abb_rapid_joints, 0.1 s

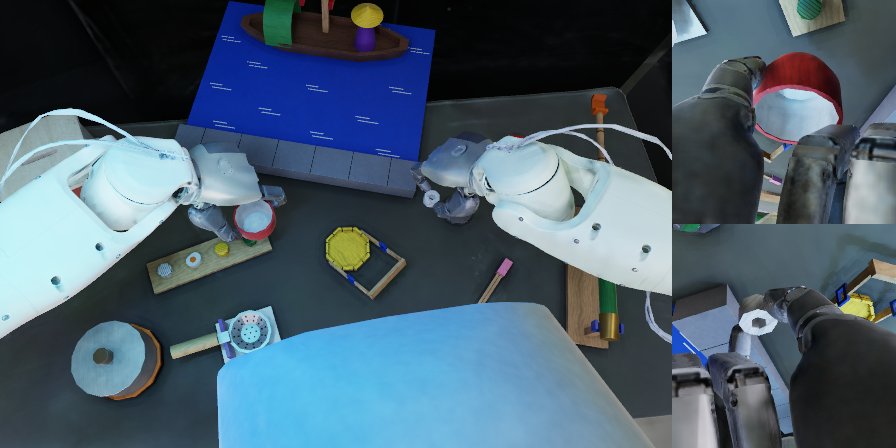R joints 71 -51 6 97 -111 25 -14, 471 -148 89, -1 2 -100, -97 -24 0, 21, tips -40 -82 196, -38 -111 197, -20 -77 98, -1 -80 91, 17 -86 81. L joints 92 -52 -13 90 -126 11 28, 458 147 122, 0 1 -100, 64 -77 -1, 59, tips -54 65 199, -54 136 199, -20 75 101, 0 78 94, 18 84 83. Camera 173 44 791, 36 -4 -93, -11 -99 0
T_ROB_R: MoveAbsJ [70.5,-51.0,6.4,97.3,-111.1,25.3,-13.6], vmax, fine, tool0;
T_ROB_R: g_MoveTo 21.2;
T_ROB_R: Set_thumb [-40.0,-81.8,196.3];
T_ROB_R: Set_index [-38.4,-110.9,196.8];
T_ROB_R: Set_middle [-20.2,-76.9,98.3];
T_ROB_R: Set_ring [-0.6,-80.0,91.4];
T_ROB_R: Set_little [16.8,-86.3,80.9];
T_ROB_L: MoveAbsJ [91.7,-52.2,-13.2,90.1,-125.9,10.6,27.6], vmax, fine, tool0;
T_ROB_L: g_MoveTo 59.4;
T_ROB_L: Set_thumb [-53.6,65.0,199.5];
T_ROB_L: Set_index [-53.7,136.5,199.4];
T_ROB_L: Set_middle [-20.3,75.3,100.6];
T_ROB_L: Set_ring [0.5,77.8,94.5];
T_ROB_L: Set_little [18.3,83.9,82.9];

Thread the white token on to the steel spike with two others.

T_ROB_R: MoveAbsJ [67.3,-58.3,12.6,97.5,-114.1,27.0,-8.1], vmax, fine, tool0;
T_ROB_R: g_MoveTo 0.0;
T_ROB_L: g_MoveTo 16.5;
T_ROB_L: Set_thumb [-53.6,64.9,199.4];
T_ROB_L: Set_index [-53.7,136.4,199.4];
